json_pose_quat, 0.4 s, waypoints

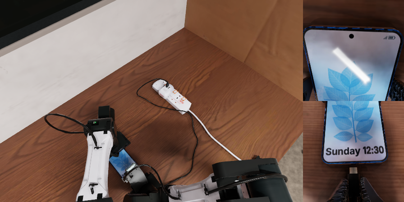R 279 -31 17, 70 0 -72, 3 -100 2, 11. L 410 -29 14, -1 1 -100, 3 -100 -1, 76. Camera 144 -3 784, 39 -33 -86, -66 -75 -1
{"right": {"position": [0.279, -0.031, 0.017], "rotation": [0.005, 0.927, 0.018, 0.375], "gripper": 0.011}, "left": {"position": [0.410, -0.029, 0.014], "rotation": [0.006, -1.000, -0.014, 0.005], "gripper": 0.076}}

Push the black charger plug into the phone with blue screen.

{"right": {"position": [0.283, -0.032, 0.017], "rotation": [0.005, 0.927, 0.014, 0.375], "gripper": 0.000}, "left": {"rotation": [0.004, -1.000, -0.014, 0.005], "gripper": 0.060}}
